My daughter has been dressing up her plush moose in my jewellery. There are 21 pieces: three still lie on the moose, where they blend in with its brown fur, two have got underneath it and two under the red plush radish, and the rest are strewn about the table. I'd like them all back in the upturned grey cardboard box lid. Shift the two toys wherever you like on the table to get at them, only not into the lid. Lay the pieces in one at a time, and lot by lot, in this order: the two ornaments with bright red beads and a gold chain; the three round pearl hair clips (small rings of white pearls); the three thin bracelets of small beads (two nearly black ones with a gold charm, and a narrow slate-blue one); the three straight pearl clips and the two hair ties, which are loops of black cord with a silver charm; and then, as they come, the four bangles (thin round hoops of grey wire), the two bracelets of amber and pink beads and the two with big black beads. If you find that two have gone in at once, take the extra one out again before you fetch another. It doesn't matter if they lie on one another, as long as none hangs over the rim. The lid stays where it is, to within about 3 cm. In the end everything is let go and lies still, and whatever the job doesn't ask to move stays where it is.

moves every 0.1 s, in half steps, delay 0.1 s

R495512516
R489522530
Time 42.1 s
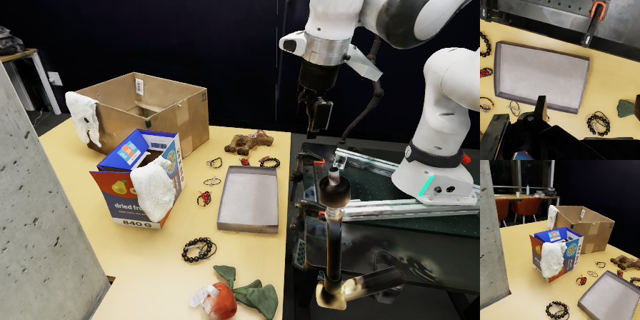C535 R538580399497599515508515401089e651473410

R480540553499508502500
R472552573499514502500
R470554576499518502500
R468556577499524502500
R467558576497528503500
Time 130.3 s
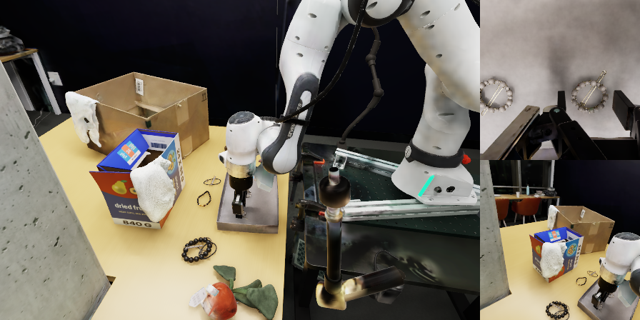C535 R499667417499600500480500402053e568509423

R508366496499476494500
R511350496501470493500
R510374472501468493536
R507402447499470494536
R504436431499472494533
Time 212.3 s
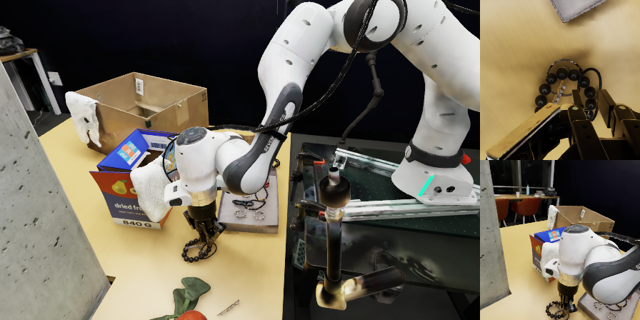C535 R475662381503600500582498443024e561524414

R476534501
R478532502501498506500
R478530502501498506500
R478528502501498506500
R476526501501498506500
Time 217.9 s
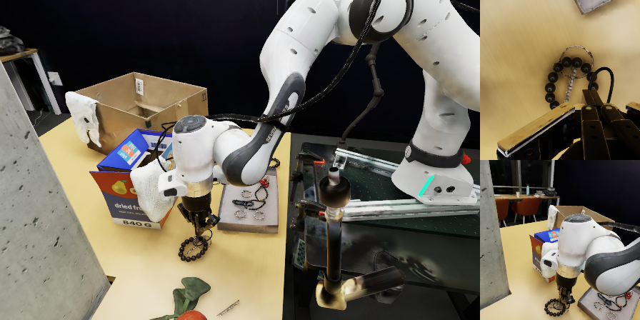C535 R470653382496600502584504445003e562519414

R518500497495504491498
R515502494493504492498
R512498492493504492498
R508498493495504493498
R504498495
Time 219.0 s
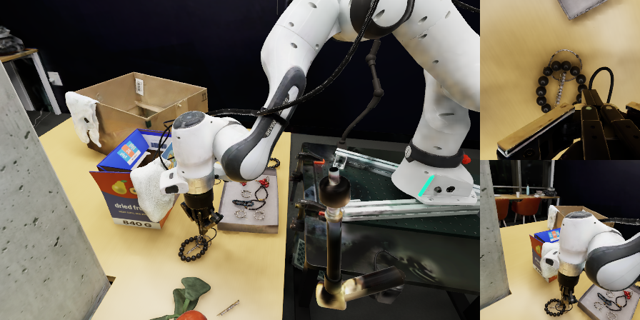C535 R473652381501600500582499443003e563518416

R496502499
R498504499
R498504499
R498504499
R498504499
R498504499
R498504499
R498504499
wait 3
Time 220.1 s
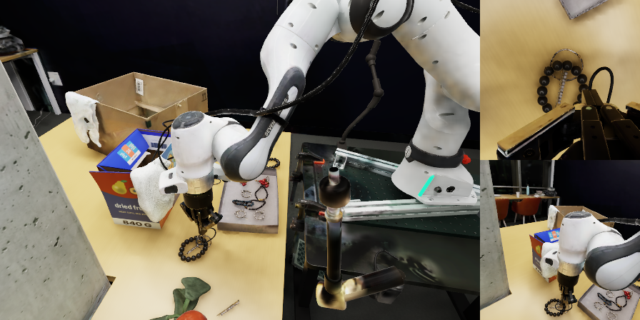C535 R473652381501600500582499443003e563518416

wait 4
R509498518
R519498534
R534496556
R549496576499504502498
R554490580
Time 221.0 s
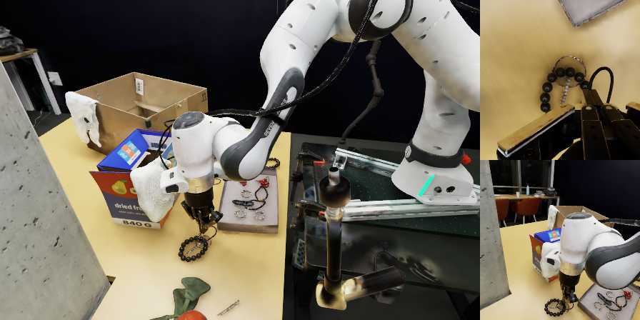C535 R473653384501600501582499443003e563519416

R562484586499506504498
R567480585500508503498
R575478586500508503498
R561478562
R562480563499504504498
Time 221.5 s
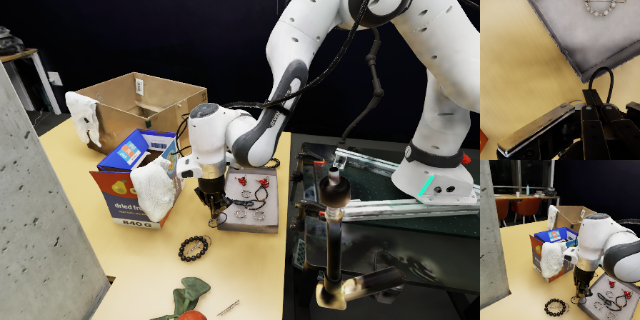C535 R481654400502600501579499439003e566513424

R562484566499506504498
R569486574499506504498
R558486559
R551500549497504503498
R545510536
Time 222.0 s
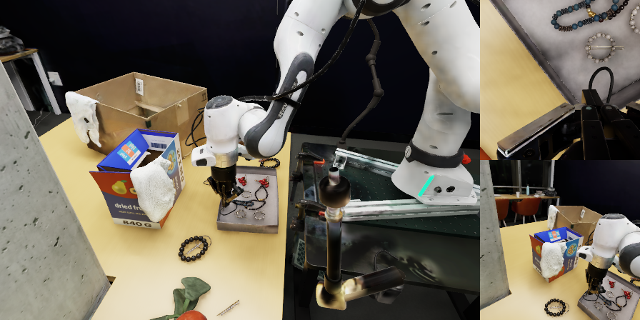C535 R488655412502600501577499436003e569508428

R540520530499502504498
R532514521
R524518512
R516520505
R513522503
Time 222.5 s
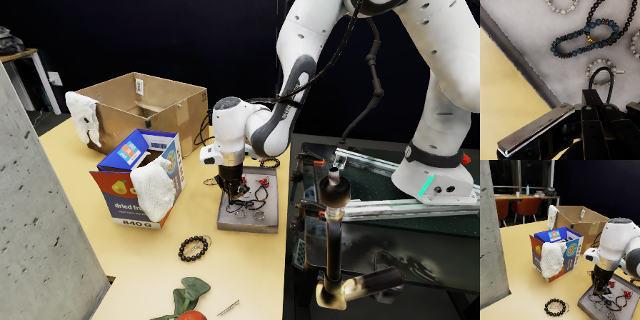C535 R493658417502600501575499434003e570508430

R512522502
R510520500
R507520498
R504518498
R503516500
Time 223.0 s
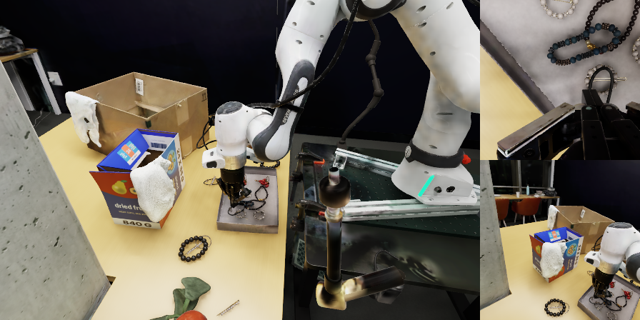C535 R494662418502600500575499434003e569510431

R501516498
R498510499502498504515
R498506499502498504515
R497504497502498504513
R497502497
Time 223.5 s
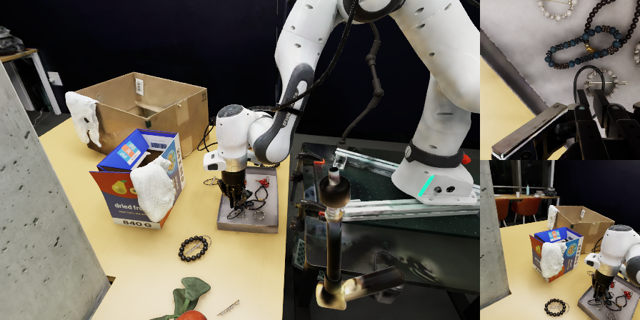C535 R495664418502600500575498434016e568511431

hold
hold
hold
hold
hold
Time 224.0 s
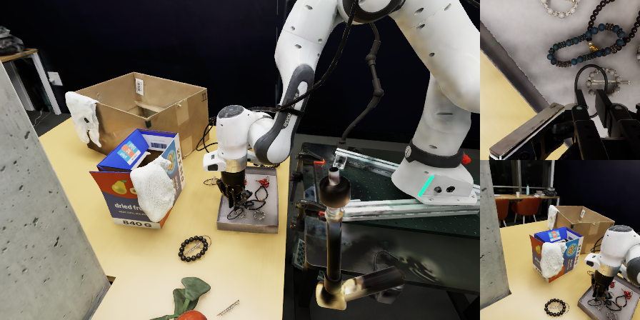C535 R494664418501600500576500435018e568511431

hold
R503498500
R504498501
R504498501
R504498501
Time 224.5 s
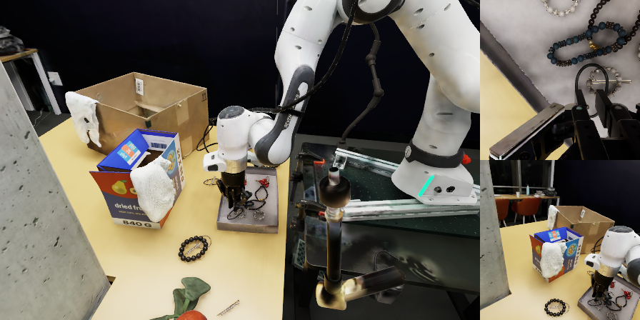C535 R494665418500600500576500435018e568512431

R503498500
R503496500
R503496500
R502496501
R502496501
R502496501
R502496501
R502496501
R502496501
R502496501
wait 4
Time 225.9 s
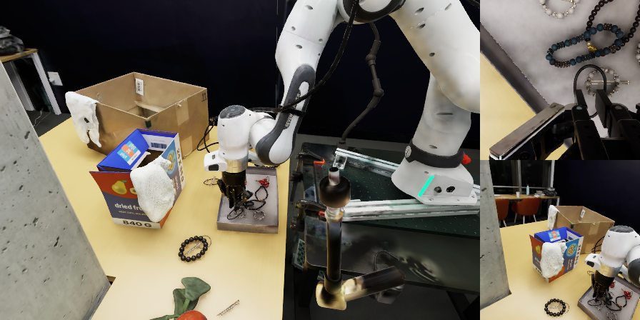C535 R494664418500600501576500435018e568511431

hold
R498480499
R498460499
R480450476498502499500
R468448454498506499500
R467458445498506496500
R456476434498508496506
R447490426498508496506
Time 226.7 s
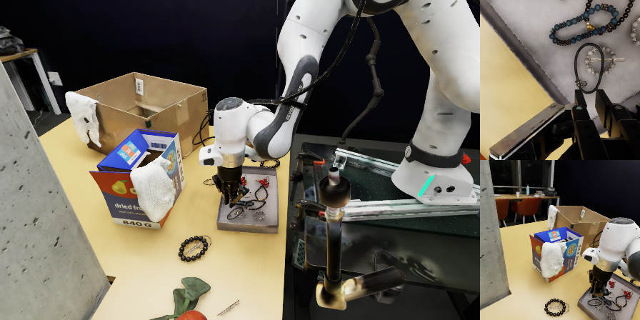C535 R490656413498600501575502434019e570508429

R437500419497510495500
R448510434497508495500
R443518434497508495500
R440522431497508495500
R431522423497510495500
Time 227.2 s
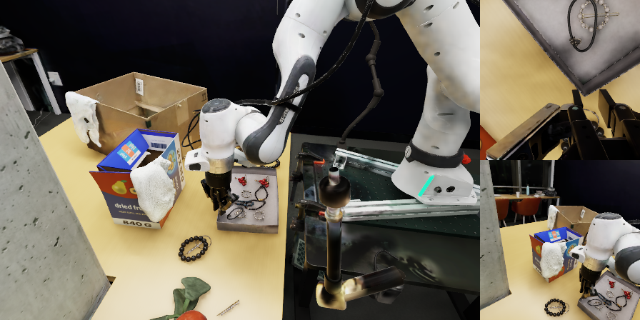C535 R482653402497600502573503431024e568510423

R443522436497508495500
R440522431495508493500
R438522430495510493500
R435522427495510493500
R433532423497508495500
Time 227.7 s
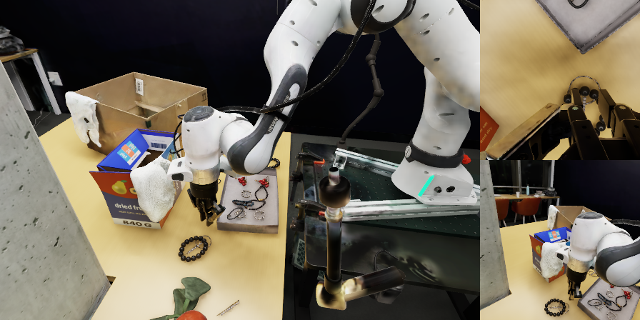C535 R473653391498600502570503429024e564516417

R436542423497506495500
R453560444497506495500
R466572465495506493500
R479564485495504493500
R485562496497504495500
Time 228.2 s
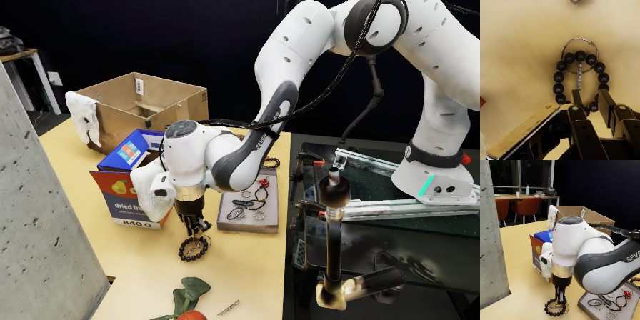C535 R466658381498600501569503428024e560525412

R487554497497504495500
R489542494
R489540491
R491538492
R491534492
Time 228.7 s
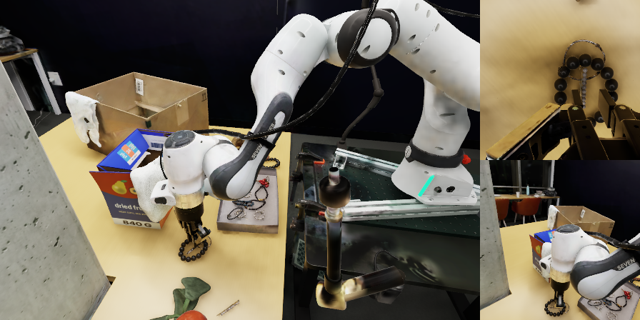C535 R465664382499600501568502427024e558531412

R491534492
R491534492
R491534492
R492534494
R492532494
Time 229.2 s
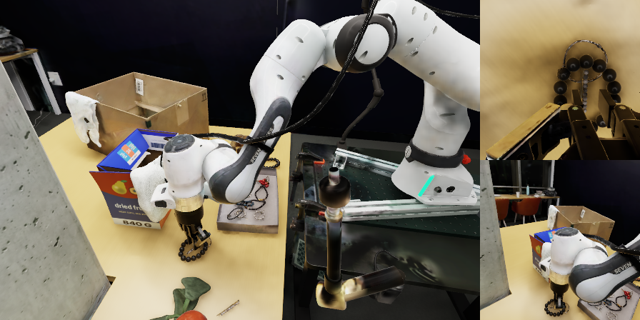C535 R465666381499600501568501427024e558533412

R492530494
R491528492
R491526492
R491526492
R492526494
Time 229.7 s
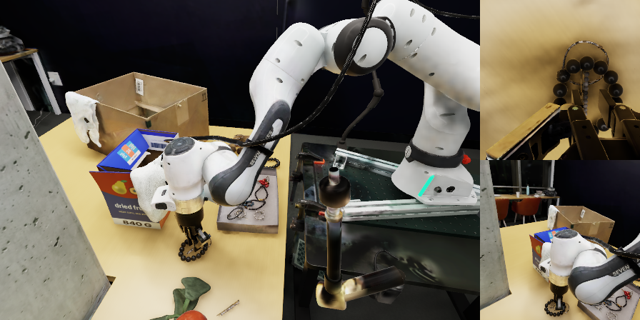C535 R465668381499600501568501427024e557534412

R492524494
R492522494
R492522494
R492520494
R492520494
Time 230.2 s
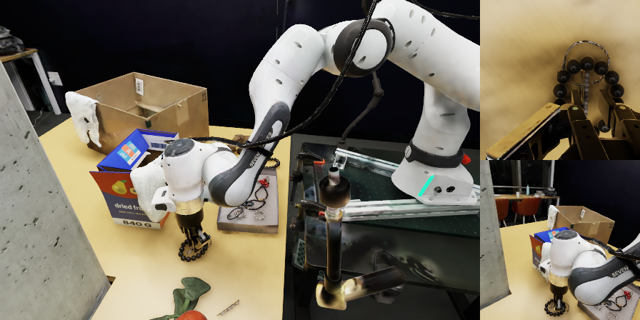C535 R465669381500600501568501426024e557535411

R494514495
R497508497
hold
hold
R503500503
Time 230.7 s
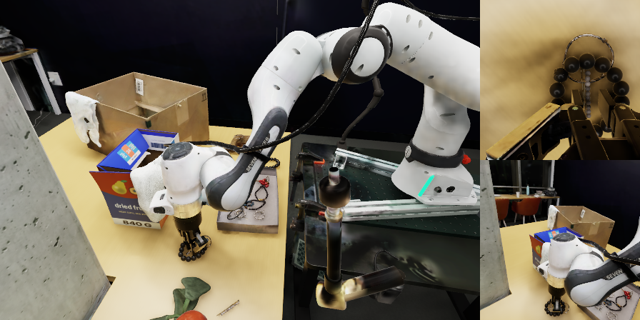C535 R464671380500600500567500426024e557538411

R504500501
R504500501
R504500501501500498476
R504500501501500498476
R504500501501500498480
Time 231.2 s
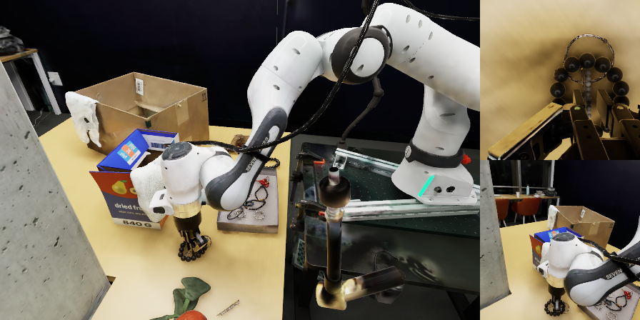C535 R464671381500600500568500426016e557538411

R503500500500500500489
R503500500500500500492
R503500500500500500492
R503500500500500500492
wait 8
R506482502
R509464505
R525432520
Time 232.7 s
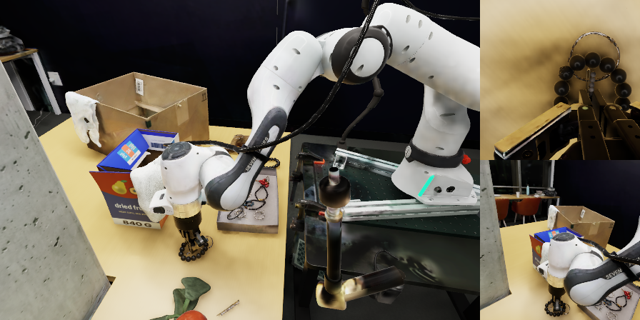C535 R464671381500600500568500426009e557537411

R540402537
R556400555
R570410569499504502492
R581428575
R586450575
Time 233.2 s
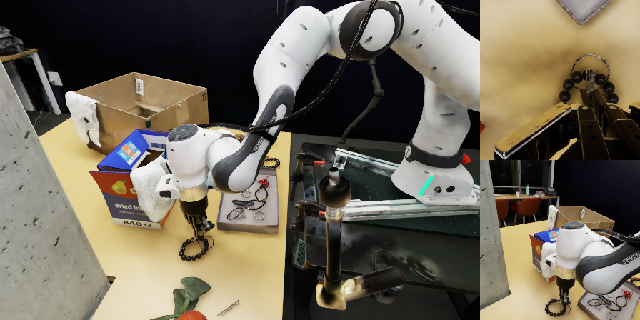C535 R469661386501600501567500426009e560527413

R589464572
R587472570497502503492
R565474550
R559474551
R560472553499500507492
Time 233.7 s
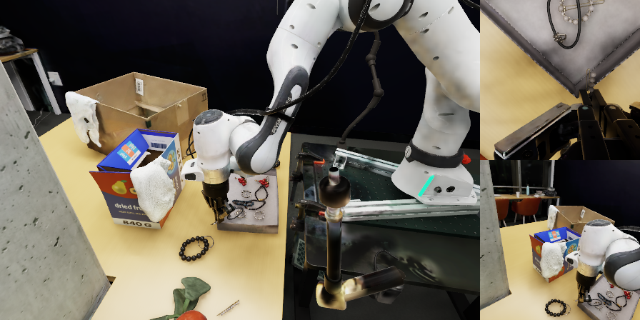C535 R484659400503600500565498424009e565514421

R565472563499500507492
R549474550501498506492
R551472554
R553472556501498506492
R561474562499498507492
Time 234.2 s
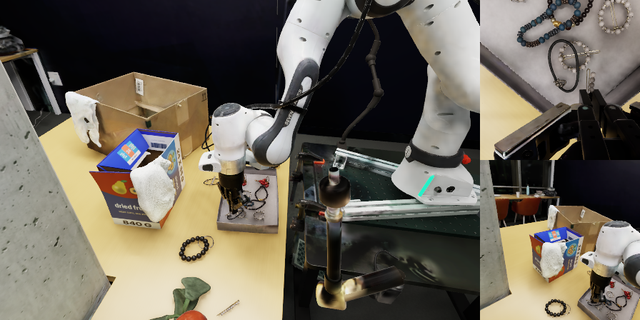C535 R494659408503600500564498423009e569508425

R547474550499498507492
R550478553499498507492
R551482554501498506492
R558486559502498507492
R542484547502496507492
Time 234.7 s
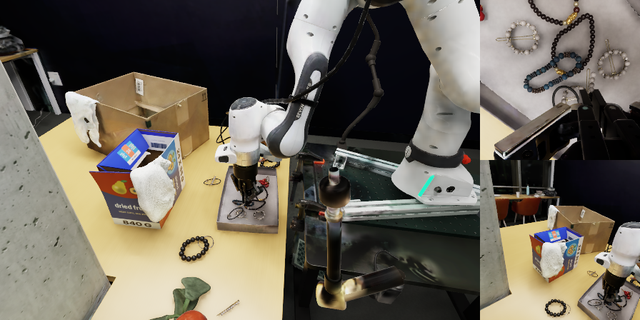C535 R506659419503600500562498422009e573503429

R534494540501496508492
R528502533499496507492
R523508529499496507492
R515506523499494507492
R505510517499494507492
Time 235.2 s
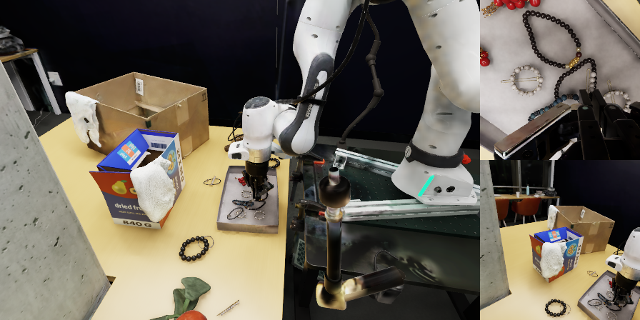C535 R514662427503600500561498421009e575502432

R497512510499494507492
R494516508499496507492
R491516505499496507492
R490516502499496507492
R489516501501496506492
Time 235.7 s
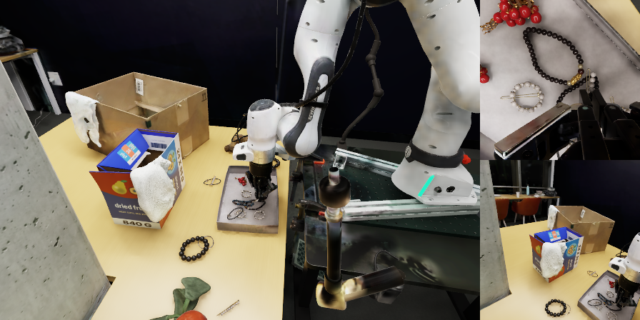C535 R517665429503600500561499421009e574503433

R486512499501494506492
R483510499501496506492
R481510498499496507492
R478506498499496507518
R478504498499496507518
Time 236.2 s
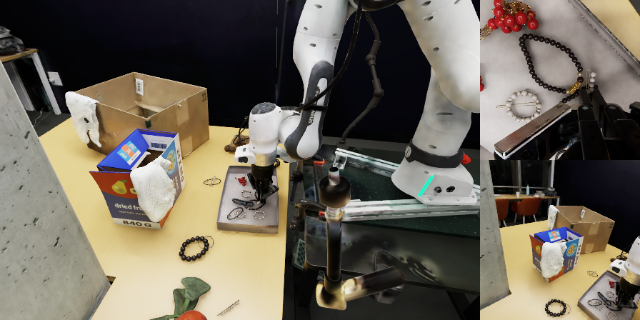C535 R518667430503600500562498421009e573505433

R477502497501496506517
R476500498501496506508
R476498498501496506500
R476498498501496506500
R478498498501496506500
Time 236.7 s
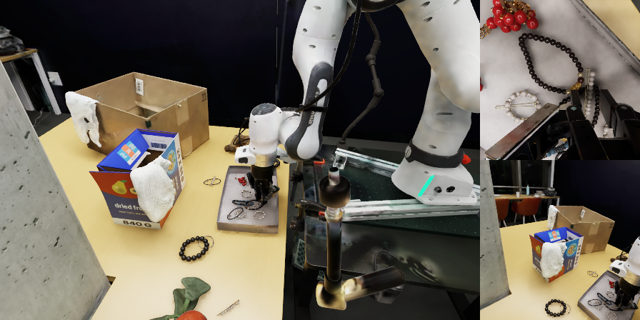C535 R518668430502600500562499422026e573505434

R486500499
R491502498
hold
hold
hold
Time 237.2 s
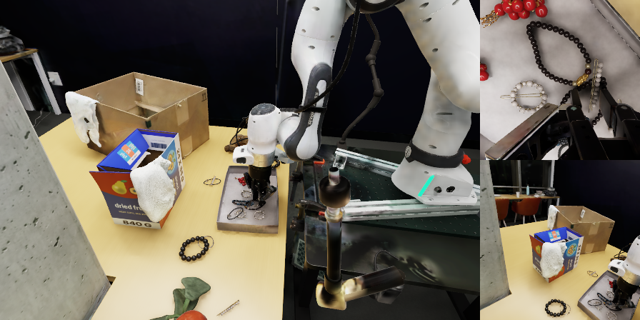C535 R515668429500600500564500423026e572506434

hold
hold
hold
R499478494
R499460489
R491436460
